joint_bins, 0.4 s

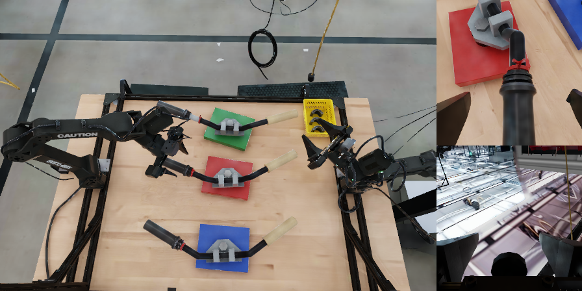R joints 10 1 -2 23 54 -12, 107 -275 244, 69 69 22, -72 69 8, 80. L joints 19 74 49 -34 24 34, 26 140 149, -24 -59 -77, -93 38 1, 79. Camera -303 -1 1036, 41 2 -91, 2 -100 -1

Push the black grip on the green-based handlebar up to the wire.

128 128 128 128 128 128 255 128 128 131 127 128 128 255
